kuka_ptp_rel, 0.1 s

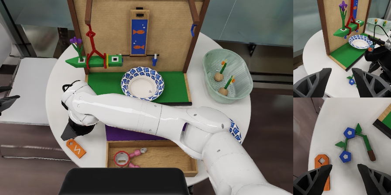R joints -32 -87 11 -84 119 54 -70, 371 158 70, 27 23 -94, 67 -74 1, 37. L joints -3 21 13 -114 -67 14 -37, 387 312 271, 63 -61 -47, -69 -72 0, 30. Camera 3 -3 847, 53 -8 -84, -6 -100 6

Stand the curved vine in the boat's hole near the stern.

R: PTP_REL {A1 2.28, A2 0.31, A3 -2.59, A4 0.03, A5 1.32, A6 -1.86, A7 1.70}
R: GRIP(37.8)
L: GRIP(30.5)
